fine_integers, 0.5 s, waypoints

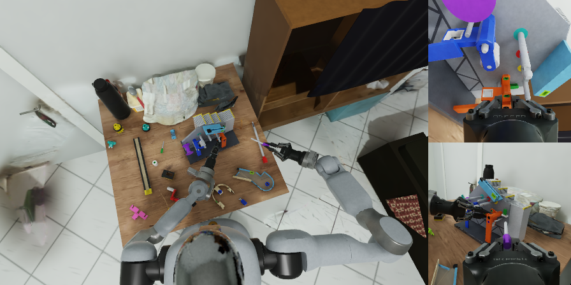R 461 -295 175, 53 80 -28, 84 -52 12, 14. L 528 -74 126, 90 -41 -12, 6 -16 98, 16. Camera 78 -21 1264, 36 -2 -93, -8 -100 -1
46145,-29508,17482,-18593,-11440,-14818,1386,52806,-7420,12638,15588,8756,9336,1588

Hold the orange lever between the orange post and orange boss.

44378,-15117,13351,-22135,-4812,-17579,0,52780,-7355,12631,15589,8747,9350,0
